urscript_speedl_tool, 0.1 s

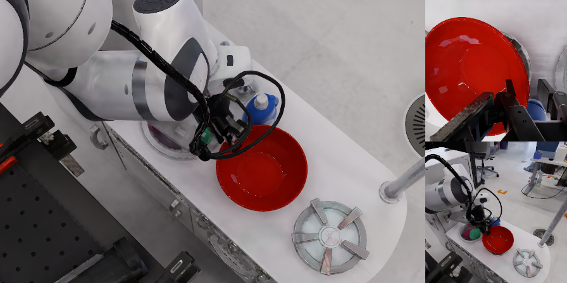R 28 963 340, 29 92 -26, -68 39 62, 32. Camera 1036, 0 94 33, 100 0 0

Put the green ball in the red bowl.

speedl(in_tool([0.006, -0.001, -0.002, 0.00, 0.00, 0.00]), a=5)
rq_move(163)
